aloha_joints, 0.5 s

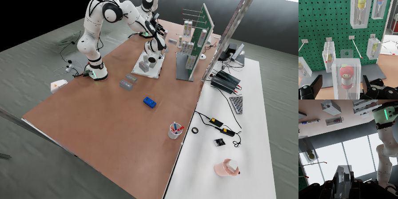R joints 25 30 10 -118 110 106 41, 420 26 252, -16 99 1, -97 -16 21, 26. L joints -8 24 -68 -118 91 96 -124, 421 47 327, 90 15 -42, 16 -99 -2, 77. Camera 851 -1152 876, -24 55 -80, 88 47 6
[-0.138, 0.413, -1.188, -2.067, 1.596, 1.672, -2.166, 0.87, 0.430, 0.516, 0.167, -2.053, 1.912, 1.850, 0.720, 0.30]

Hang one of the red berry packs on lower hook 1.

[-0.159, 0.457, -1.161, -2.046, 1.616, 1.678, -2.169, 0.87, 0.430, 0.517, 0.169, -2.053, 1.914, 1.850, 0.718, 0.00]
